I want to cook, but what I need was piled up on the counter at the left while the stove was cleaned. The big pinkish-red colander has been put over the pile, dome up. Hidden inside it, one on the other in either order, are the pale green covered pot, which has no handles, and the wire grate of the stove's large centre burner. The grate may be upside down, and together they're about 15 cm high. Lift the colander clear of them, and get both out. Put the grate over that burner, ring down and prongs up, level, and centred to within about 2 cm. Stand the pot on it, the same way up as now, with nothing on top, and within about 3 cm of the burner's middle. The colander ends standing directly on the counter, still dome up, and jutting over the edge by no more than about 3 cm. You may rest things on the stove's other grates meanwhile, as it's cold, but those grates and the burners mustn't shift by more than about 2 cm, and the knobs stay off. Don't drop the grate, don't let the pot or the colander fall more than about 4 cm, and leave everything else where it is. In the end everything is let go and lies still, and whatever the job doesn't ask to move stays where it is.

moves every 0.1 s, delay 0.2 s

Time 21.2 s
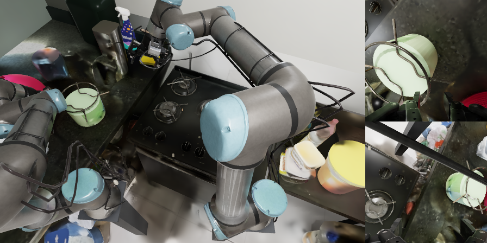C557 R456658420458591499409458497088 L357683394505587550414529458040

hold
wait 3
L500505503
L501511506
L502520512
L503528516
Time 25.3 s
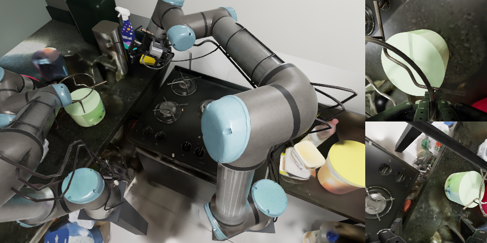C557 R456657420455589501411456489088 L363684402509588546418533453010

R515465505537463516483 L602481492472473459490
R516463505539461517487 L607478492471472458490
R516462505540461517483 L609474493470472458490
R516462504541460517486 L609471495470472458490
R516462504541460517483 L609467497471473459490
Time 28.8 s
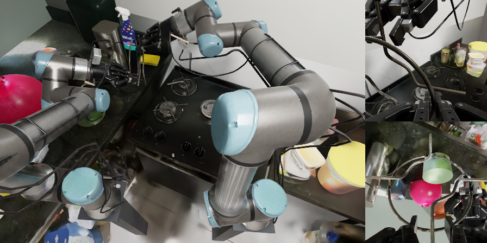C557 R454635425412548499501500400041 L453657404585547524527502404010

R498502499500500500478
R499501500500500500492
R500501500499500500492
R500501500499500500492
L500500500500500500530
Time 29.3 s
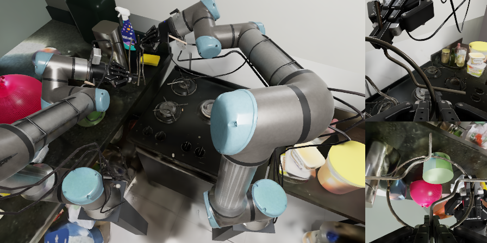C557 R453636425412548499501500400008 L453657404585547525527502404010

L501500500500500500530
L501500500500500500530
L501500500500500500530
R506507501501499495492 L492496497499501502526
R513513502501499490492 L484492495499502504511
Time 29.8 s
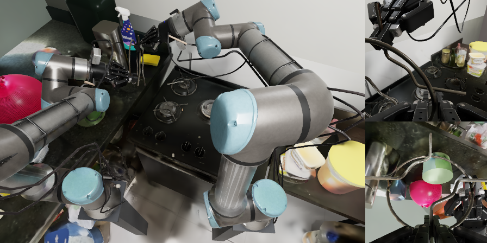C557 R453637425412548499501499400008 L453657404585547525527502404021

R527529504502498480492 L464486491497506510500
R524525504502498482492 L465487491498505510500
R534536505503497475492 L450483487497508515500
R544548506504496467492 L432489484495512522500
R554562507504495460492 L414494482494516528500
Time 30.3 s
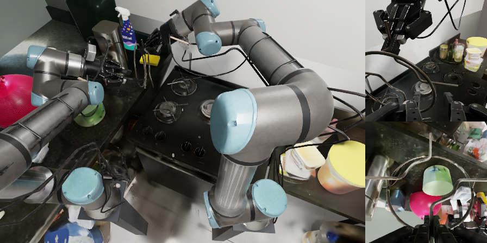C557 R457642425419559498502500400008 L447654403583552522524502403040

R561574508505495454492 L401504486494515526505
R565581509505495452492 L393512491495513521505
R566584509505495452492 L390520497496510514509
R567586509505495452492 L390525504497507508509
R565586509504495455492 L390528508498505504511
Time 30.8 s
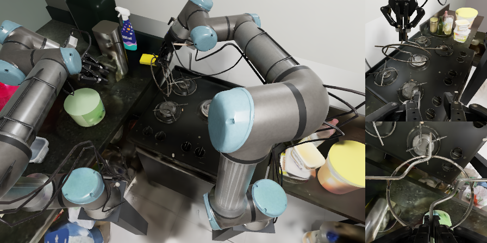C557 R473662428449586499507503400008 L422653400569571509511502401041

R564588508504495457492 L391531511499503502508
R563589507504496459492 L391532512499502501510
R562589507504496461492 L391533513499502501508
R561590506504496464492 L391533514500502501510
R560590506503497466492 L390533514500502501508
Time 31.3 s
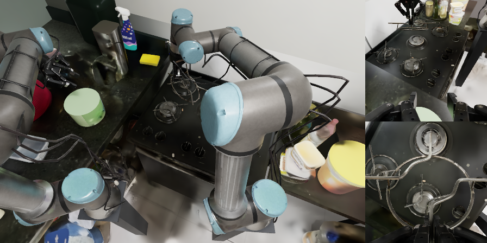C557 R492689431494600503514504401008 L389661402566575504506500400052

R559590505503497467492 L390533514500502501511
R559590505503497468492 L390533514500502501508
R557589505503497470492 L395532513499502501510
R556589505503497471492 L399531512499502501508
R543584503502498478492 L416527510499501500507
